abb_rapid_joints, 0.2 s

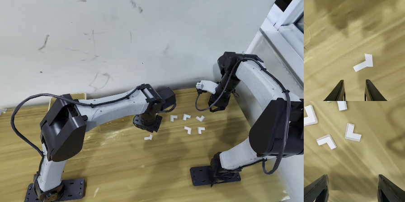R joints -7 89 73 -75 0 -64, 260 -341 139, -2 0 -100, 84 -54 -2, 55. L joints -61 121 98 -67 -1 -35, 201 -45 74, 3 0 -100, -44 -90 -1, 23. Camera -79 3 729, 54 -11 -84, -10 -99 6
T_ROB_R: MoveAbsJ [-6.6,88.8,73.0,-75.4,0.1,-64.3], vmax, fine, tool0;
T_ROB_R: g_MoveTo 55.5;
T_ROB_L: MoveAbsJ [-61.0,120.6,98.1,-66.5,-1.5,-34.7], vmax, fine, tool0;
T_ROB_L: g_MoveTo 23.4;

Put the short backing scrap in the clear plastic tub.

T_ROB_R: g_MoveTo 55.8;
T_ROB_L: MoveAbsJ [-63.1,126.6,97.9,-62.8,0.1,-42.4], vmax, fine, tool0;
T_ROB_L: g_MoveTo 23.7;
